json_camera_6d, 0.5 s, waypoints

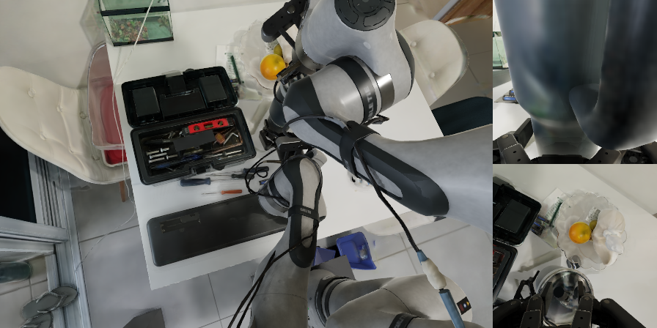R 118 -224 686, -5 -11 99, 78 -63 -3, 37. L 104 -143 937, -20 -84 51, 98 -12 19, 89. Camera 872, 15 -30 -94
{"right": {"position": [0.118, -0.224, 0.686], "rotation": [-0.624, -0.772, -0.119, 0.779, -0.626, -0.028], "gripper": 0.037}, "left": {"position": [0.104, -0.143, 0.937], "rotation": [0.095, -0.536, -0.839, 0.975, -0.119, 0.186], "gripper": 0.089}}

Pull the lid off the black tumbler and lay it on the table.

{"right": {"position": [0.118, -0.223, 0.685], "rotation": [-0.626, -0.772, -0.109, 0.778, -0.628, -0.020], "gripper": 0.000}, "left": {"position": [0.103, -0.143, 0.937], "rotation": [0.105, -0.535, -0.838, 0.973, -0.117, 0.197], "gripper": 0.045}}
